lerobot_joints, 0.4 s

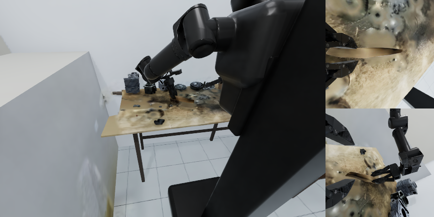R joints -17 -48 29 -109 -52 40 51, 359 -41 185, -3 94 -33, 84 -16 -53, 84. L joints -49 37 -52 -66 -11 -19 -89, 437 179 66, -26 -34 -90, -80 60 0, 30. Camera -447 413 555, 82 -12 -55, -15 -99 0
{"right_j1.pos": -17.2, "right_j2.pos": -47.6, "right_j3.pos": 28.7, "right_j4.pos": -109.1, "right_j5.pos": -51.9, "right_j6.pos": 40.2, "right_j7.pos": 51.2, "right_grip.pos": 82, "left_j1.pos": -48.7, "left_j2.pos": 36.6, "left_j3.pos": -52.4, "left_j4.pos": -66.1, "left_j5.pos": -11.0, "left_j6.pos": -19.3, "left_j7.pos": -88.6, "left_grip.pos": 29}

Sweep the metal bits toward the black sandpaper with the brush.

{"right_j1.pos": -17.2, "right_j2.pos": -47.6, "right_j3.pos": 28.7, "right_j4.pos": -109.1, "right_j5.pos": -51.9, "right_j6.pos": 40.2, "right_j7.pos": 51.2, "right_grip.pos": 83, "left_j1.pos": -48.5, "left_j2.pos": 35.9, "left_j3.pos": -52.8, "left_j4.pos": -63.9, "left_j5.pos": -11.6, "left_j6.pos": -20.8, "left_j7.pos": -87.4, "left_grip.pos": 26}
